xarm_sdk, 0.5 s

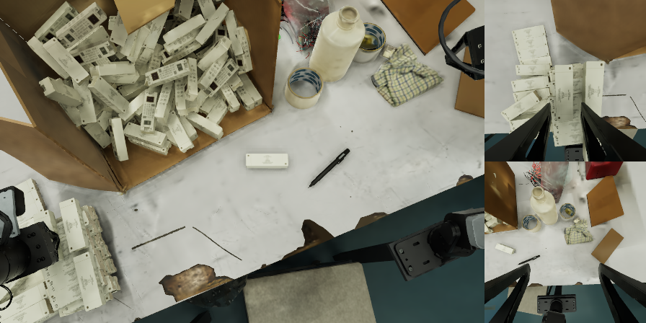R 269 -357 304, 47 -2 -88, -2 -100 1, 98. L 273 406 154, 30 -2 -95, -1 -100 1, 45. Camera 100 106 754, 29 -12 -95, -37 -93 0
right.set_servo_cartesian([269.1, -357.4, 304.1, 179.3, -28.2, -1.0])
right.set_gripper_position(850)
left.set_servo_cartesian([273.2, 405.5, 154.0, 179.2, -17.7, -0.1])
left.set_gripper_position(388)

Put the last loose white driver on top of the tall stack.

right.set_servo_cartesian([269.2, -357.4, 304.3, 179.3, -28.2, -1.1])
left.set_servo_cartesian([282.0, 358.5, 185.1, 179.9, -19.2, -18.0])
left.set_gripper_position(394)
